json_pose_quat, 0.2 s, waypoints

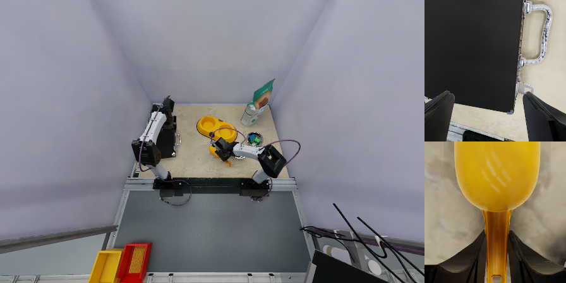R 189 -92 21, 23 24 -94, 71 -71 0, 20. L 339 313 186, 29 29 -91, 13 -96 -26, 67. Camera -175 -3 959, 48 0 -88, 0 -100 0
{"right": {"position": [0.189, -0.092, 0.021], "rotation": [0.066, -0.911, -0.376, -0.156], "gripper": 0.020}, "left": {"position": [0.339, 0.313, 0.186], "rotation": [0.140, -0.977, -0.044, -0.153], "gripper": 0.067}}

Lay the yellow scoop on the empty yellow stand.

{"right": {"position": [0.188, -0.093, 0.024], "gripper": 0.000}, "left": {"rotation": [0.141, -0.977, -0.045, -0.153], "gripper": 0.066}}
